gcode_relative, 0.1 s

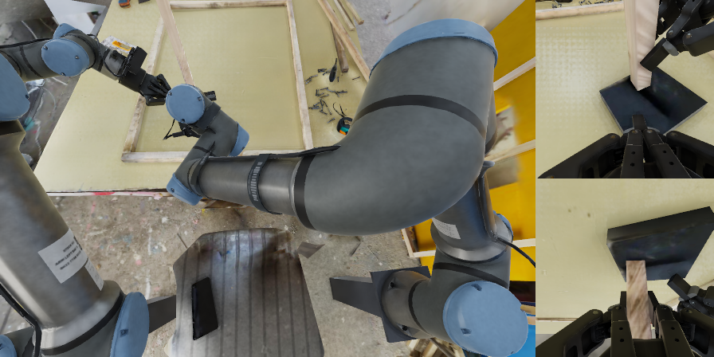R 650 150 54, 68 13 -72, -18 98 0, 25. L 678 223 11, -19 -76 -63, -98 20 5, 0. Camera 116 -9 648, 37 -8 -93, -9 -99 5

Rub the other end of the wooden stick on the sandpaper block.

T1 G91 G1 X-0.5 Y3.8 Z-0.1 A0.0 B0.0 C0.0 S0.0
